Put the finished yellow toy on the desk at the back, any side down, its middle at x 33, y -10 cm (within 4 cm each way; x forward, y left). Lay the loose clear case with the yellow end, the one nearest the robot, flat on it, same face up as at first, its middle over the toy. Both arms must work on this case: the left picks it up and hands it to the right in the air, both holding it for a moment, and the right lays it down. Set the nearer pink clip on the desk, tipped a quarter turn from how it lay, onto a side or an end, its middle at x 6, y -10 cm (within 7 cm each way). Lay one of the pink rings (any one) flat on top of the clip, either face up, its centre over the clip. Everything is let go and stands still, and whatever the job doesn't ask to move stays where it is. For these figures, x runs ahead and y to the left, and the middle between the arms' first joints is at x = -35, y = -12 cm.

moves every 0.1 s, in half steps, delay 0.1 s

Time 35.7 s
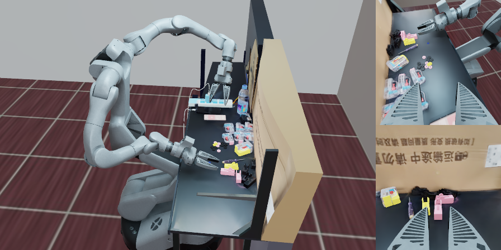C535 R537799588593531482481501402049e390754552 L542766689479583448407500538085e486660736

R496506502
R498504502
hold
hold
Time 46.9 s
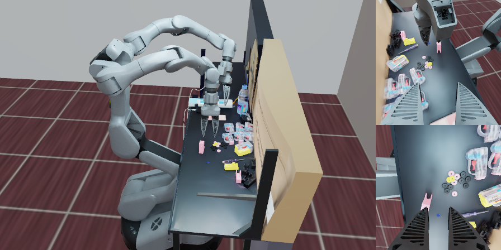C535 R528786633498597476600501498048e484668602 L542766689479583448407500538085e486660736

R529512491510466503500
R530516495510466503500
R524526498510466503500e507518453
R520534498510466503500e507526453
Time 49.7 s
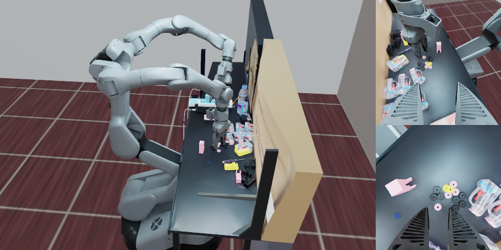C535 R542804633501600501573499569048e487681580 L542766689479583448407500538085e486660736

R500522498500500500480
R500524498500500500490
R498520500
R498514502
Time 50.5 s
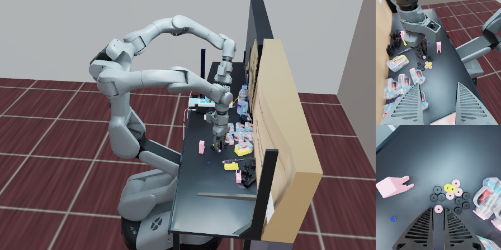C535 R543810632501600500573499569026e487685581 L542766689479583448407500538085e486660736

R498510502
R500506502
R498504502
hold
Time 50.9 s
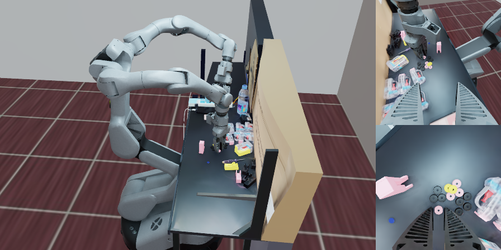C535 R543811632501600500573499569027e487686581 L542766689479583448407500538085e486660736

hold
hold
R498502502500500500488
R498502502500500500488
R498502502500500500492
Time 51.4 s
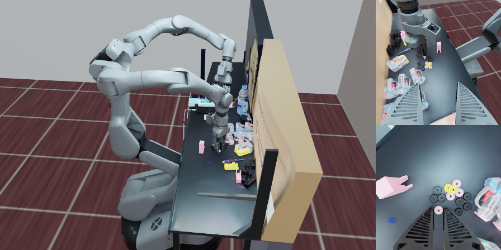C535 R543811632501600501573499569020e487686581 L542766689479583448407500538085e486660736

hold
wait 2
R500472500
R500444500
R504414500
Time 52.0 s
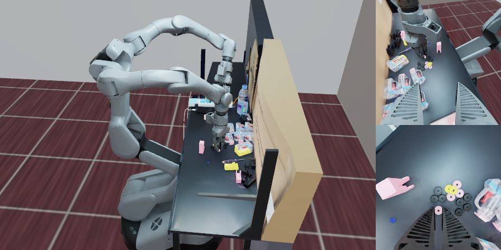C535 R542809632501600500572499569017e487683581 L542766689479583448407500538085e486660736

R504402502
R506406499
R506416499e493458487
R504450500e497480490
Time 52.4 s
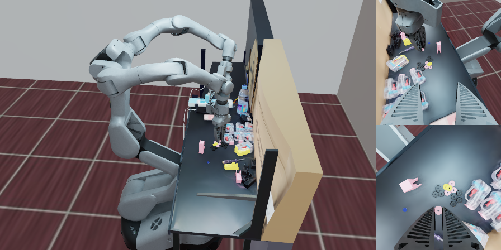C535 R542792633501600501572499569017e486673578 L542766689479583448407500538085e486660736

R504480498
R502494496
R502496498
R502496500
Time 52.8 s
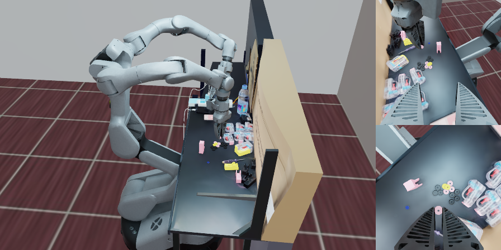C535 R542788633501600501572499569017e485671577 L542766689479583448407500538085e486660736

R502496500
R502496500
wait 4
R478498498
R453498495
R435498493
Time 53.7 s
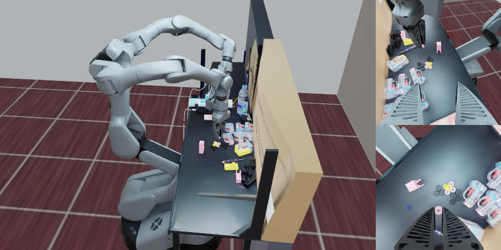C535 R539788632501600500572499569017e485669576 L542766689479583448407500538085e486660736

R429498489
R433498491
R453498493
R461504494e494494483
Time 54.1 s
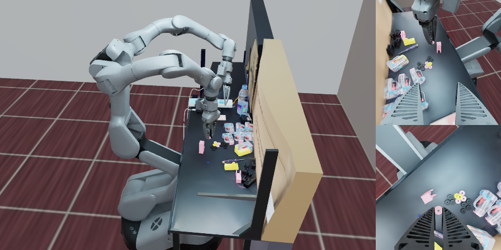C535 R527788631501600500572499569017e482661571 L542766689479583448407500538085e486660736

R465510496e496500484
R468512497
R474510497
R477508496
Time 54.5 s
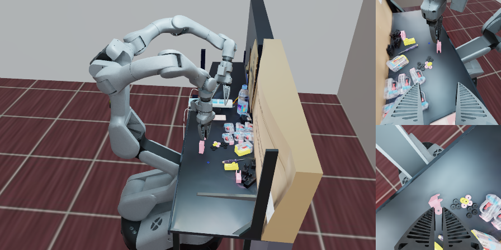C535 R520789630501600500572499569017e481660569 L542766689479583448407500538085e486660736

R484508498
R490510499
R494512499
R494516499
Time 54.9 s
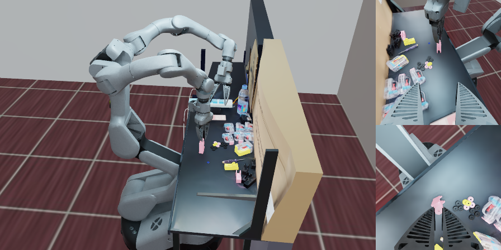C535 R519790630502600500572499569017e480660568 L542766689479583448407500538085e486660736

R494518499
R494514501
R496512500
R498510500
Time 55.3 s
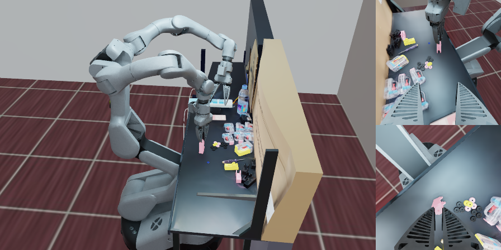C535 R518792630501600500573499569017e481661568 L542766689479583448407500538085e486660736

R498508498
R498506498
R498506500
R498506500
R498506500
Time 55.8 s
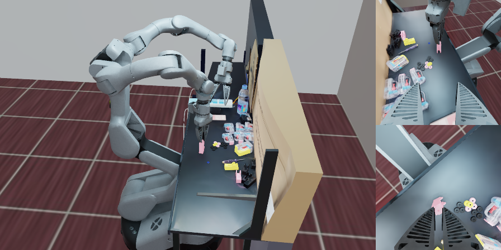C535 R518792630501600500573499569017e481661568 L542766689479583448407500538085e486660736

R500504498
hold
hold
hold
R500500500500500500523
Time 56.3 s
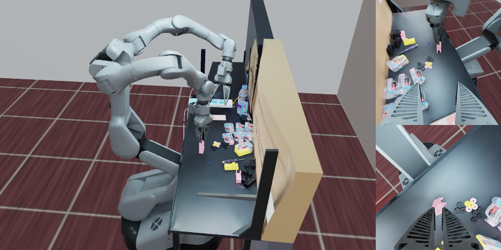C535 R518793630501600500573499569017e481661568 L542766689479583448407500538085e486660736

R500500500500500500523
R500500500500500500515
hold
hold
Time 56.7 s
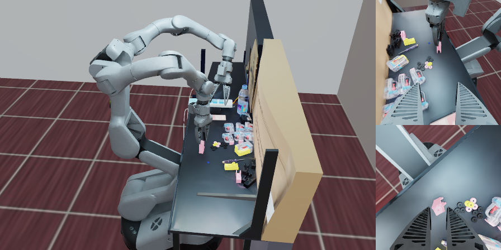C535 R518793630501600500573499569038e481661568 L542766689479583448407500538085e486660736

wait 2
R500478500
R500458498500502502500
R499446486509510507500
R498444476517518512500
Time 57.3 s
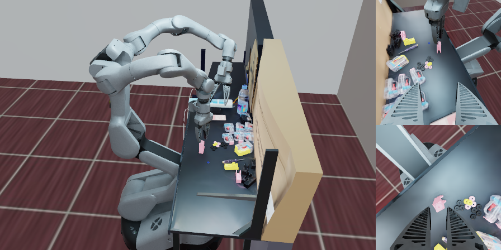C535 R518788629500600501574499567039e480659566 L542766689479583448407500538085e486660736

R500452464522526516500
R504460459526530515500
R504464457526530517500e459530412
R502464458526530517500e457536420
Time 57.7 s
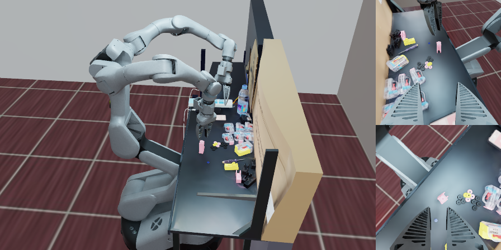C535 R518780622492598516584498554039e473660552 L542766689479583448407500538085e486660736

R501474470522524514500
R499480476517518510500
R497488490509508507500
R496494496
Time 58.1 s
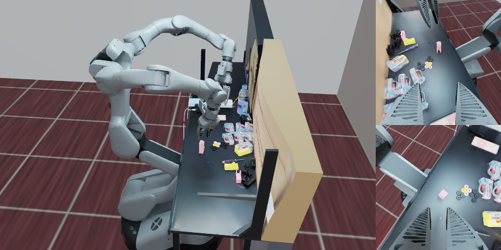C535 R519776616487595530592500540039e468665542 L542766689479583448407500538085e486660736

R494498505
R494498505
R494496505
R494496505
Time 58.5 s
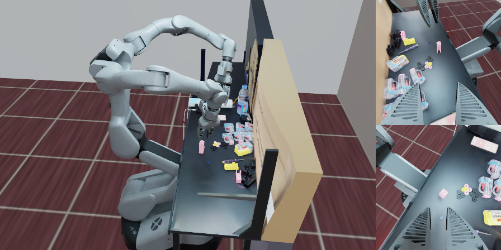C535 R519776615487594530592500540039e467665541 L542766689479583448407500538085e486660736

R496498504
hold
hold
hold
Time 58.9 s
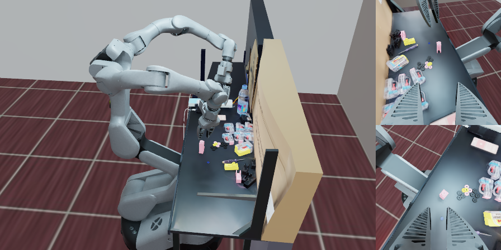C535 R518775615486594531592500540039e467665541 L542766689479583448407500538085e486660736

hold
hold
hold
hold
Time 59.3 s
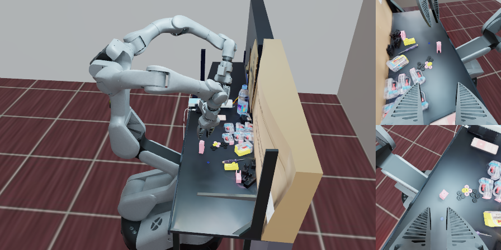C535 R518775616486594531592500540039e467665541 L542766689479583448407500538085e486660736

hold
hold
hold
hold
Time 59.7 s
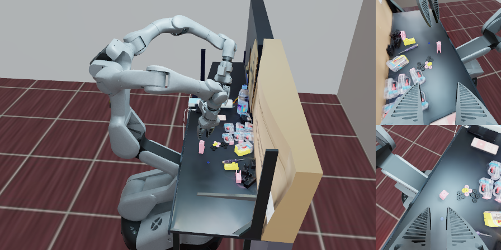C535 R518775616486594531592500540039e467665541 L542766689479583448407500538085e486660736

done
